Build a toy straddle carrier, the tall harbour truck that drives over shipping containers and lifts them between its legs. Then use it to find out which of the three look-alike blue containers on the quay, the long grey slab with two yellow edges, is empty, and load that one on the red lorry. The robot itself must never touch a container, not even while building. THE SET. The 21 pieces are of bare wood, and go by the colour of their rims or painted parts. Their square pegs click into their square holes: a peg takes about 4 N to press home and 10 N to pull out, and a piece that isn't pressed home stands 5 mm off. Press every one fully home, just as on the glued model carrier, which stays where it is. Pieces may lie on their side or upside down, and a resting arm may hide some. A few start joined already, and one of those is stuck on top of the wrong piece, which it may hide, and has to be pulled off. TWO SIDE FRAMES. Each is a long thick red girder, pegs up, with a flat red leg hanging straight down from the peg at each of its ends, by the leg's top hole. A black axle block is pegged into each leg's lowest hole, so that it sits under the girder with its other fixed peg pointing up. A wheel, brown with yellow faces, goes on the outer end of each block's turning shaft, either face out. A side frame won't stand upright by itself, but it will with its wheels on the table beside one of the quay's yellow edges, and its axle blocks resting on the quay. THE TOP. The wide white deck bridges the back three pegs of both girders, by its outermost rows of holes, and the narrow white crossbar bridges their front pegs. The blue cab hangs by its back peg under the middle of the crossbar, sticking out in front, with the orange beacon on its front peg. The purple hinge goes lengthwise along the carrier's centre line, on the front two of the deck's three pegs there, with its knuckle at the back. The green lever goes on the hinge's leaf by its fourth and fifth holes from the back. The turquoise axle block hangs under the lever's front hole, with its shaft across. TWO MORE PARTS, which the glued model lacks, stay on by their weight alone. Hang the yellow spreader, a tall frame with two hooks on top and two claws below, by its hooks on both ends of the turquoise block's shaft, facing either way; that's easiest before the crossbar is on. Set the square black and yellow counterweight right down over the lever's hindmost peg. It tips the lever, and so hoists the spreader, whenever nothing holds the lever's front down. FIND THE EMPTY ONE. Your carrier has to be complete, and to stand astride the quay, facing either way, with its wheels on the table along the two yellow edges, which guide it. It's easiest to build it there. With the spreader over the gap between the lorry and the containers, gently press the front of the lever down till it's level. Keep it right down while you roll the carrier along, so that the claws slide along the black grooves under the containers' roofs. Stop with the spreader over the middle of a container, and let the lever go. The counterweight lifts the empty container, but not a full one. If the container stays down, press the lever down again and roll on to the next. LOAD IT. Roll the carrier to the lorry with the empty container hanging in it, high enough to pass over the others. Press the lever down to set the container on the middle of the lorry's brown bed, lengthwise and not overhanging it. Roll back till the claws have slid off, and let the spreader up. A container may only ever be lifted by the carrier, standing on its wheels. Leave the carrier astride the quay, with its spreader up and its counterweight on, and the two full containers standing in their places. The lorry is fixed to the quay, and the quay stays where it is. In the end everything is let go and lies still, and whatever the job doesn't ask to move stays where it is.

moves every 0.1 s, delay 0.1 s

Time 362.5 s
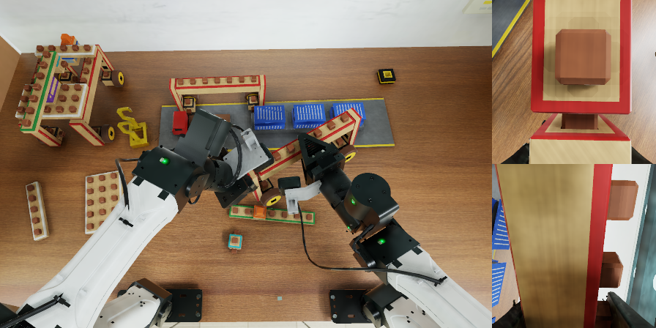C569 R527638317453518587483402512043 L501650297554583515547485413031

L499501499
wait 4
R492501495499495501490 L508496502501501496490
R484502490498491501490 L517492505503502492490
R477503485497486502490 L520489505503503491490
R469505479497481503490 L519486503503504491490
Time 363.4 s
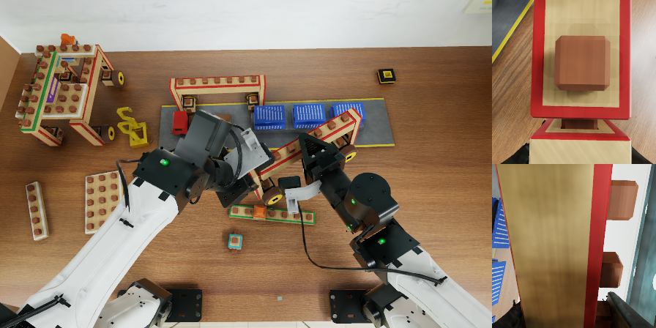C569 R527638317454519587483402512043 L502650298556581516547485413031

R464506475496477503490 L519484503503505491490
R460508471495474503490 L520482503504505491490
R461509472495475503490 L519483503504505492490
R462509472495475503490 L518484503504505492490
